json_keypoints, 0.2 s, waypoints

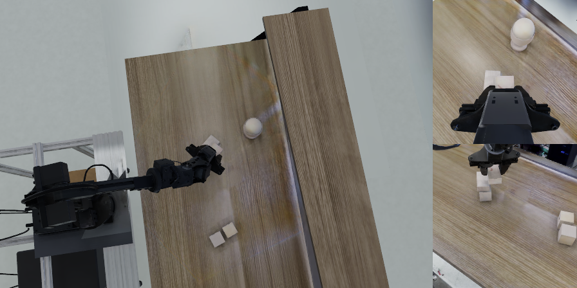R 307 78 86, 38 34 -86, 69 -72 3, 28. Camera 293 -71 1045, 3 18 -98, 99 -15 0
{"arm": {"points": [261.0, 36.8, 189.3, 290.3, 95.0, 85.6, 323.9, 60.1, 86.9]}}

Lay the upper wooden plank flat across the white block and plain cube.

{"arm": {"points": [257.7, -25.6, 191.9, 297.2, 25.5, 89.0, 320.0, -4.9, 89.7]}}
